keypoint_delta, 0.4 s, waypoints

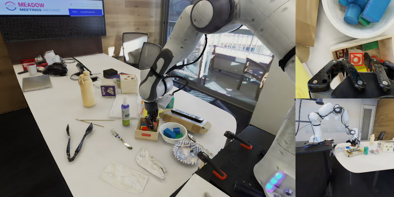R 45 598 807, 12 99 -6, -41 -1 -91, 42. Camera 648, 1 46 89, 100 -2 0

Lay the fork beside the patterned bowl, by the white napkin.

R497478499501499495504500504
